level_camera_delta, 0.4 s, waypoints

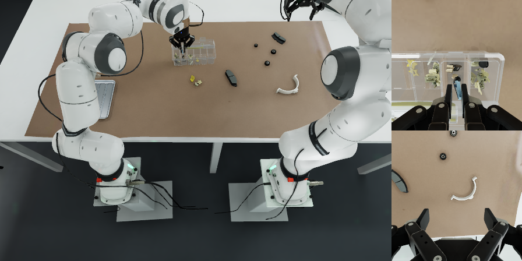R 418 650 819, 6 100 -6, 100 -6 -4, 87. L -86 910 925, -1 100 0, -100 -1 -4, 15. Camera 987, -2 90 43, 100 2 0

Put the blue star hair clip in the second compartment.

R500500500500500500501 L501502505501499500485
